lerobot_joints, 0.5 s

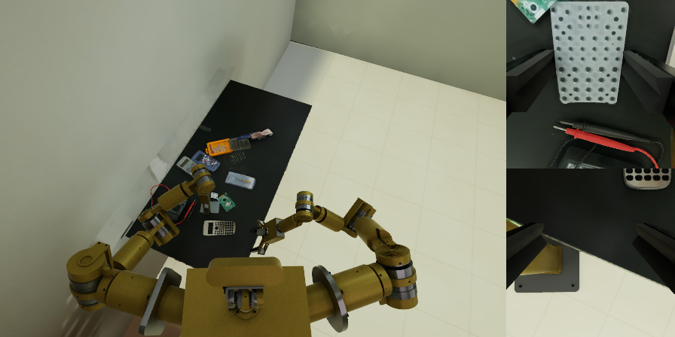R joints -54 74 45 -115 49 96 -10, 246 -27 55, 1 51 -86, 100 -2 0, 81. L joints 30 93 -40 -65 -42 109 30, 446 187 6, 0 1 -100, -100 5 0, 63. Camera -113 -6 1324, 51 -2 -86, -3 -100 1
{"right_j1.pos": -54.4, "right_j2.pos": 74.2, "right_j3.pos": 45.5, "right_j4.pos": -114.7, "right_j5.pos": 48.8, "right_j6.pos": 95.5, "right_j7.pos": -9.9, "right_grip.pos": 89, "left_j1.pos": 30.4, "left_j2.pos": 92.5, "left_j3.pos": -39.7, "left_j4.pos": -64.7, "left_j5.pos": -42.0, "left_j6.pos": 108.8, "left_j7.pos": 29.5, "left_grip.pos": 69}

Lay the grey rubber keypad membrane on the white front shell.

{"right_j1.pos": -53.7, "right_j2.pos": 73.3, "right_j3.pos": 44.4, "right_j4.pos": -115.2, "right_j5.pos": 49.7, "right_j6.pos": 94.9, "right_j7.pos": -8.9, "right_grip.pos": 90, "left_j1.pos": 30.5, "left_j2.pos": 92.4, "left_j3.pos": -39.7, "left_j4.pos": -65.0, "left_j5.pos": -42.0, "left_j6.pos": 108.8, "left_j7.pos": 29.5, "left_grip.pos": 64}
